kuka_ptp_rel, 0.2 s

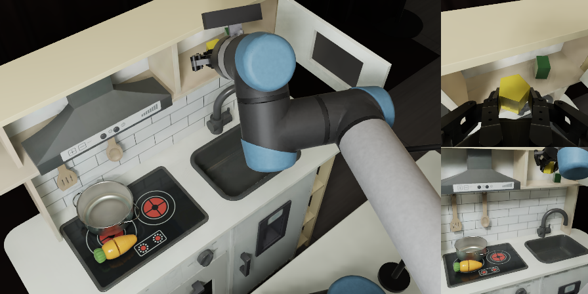R joints -205 -119 124 -148 -87 -2, 463 -57 334, 74 -30 -60, -37 -93 0, 35. Camera -91 380 914, 50 -40 -77, -62 -78 0

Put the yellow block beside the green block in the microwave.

PTP_REL {A1 -0.62, A2 1.47, A3 0.22, A4 -1.97, A5 1.53, A6 -1.11}
GRIP(0.4)
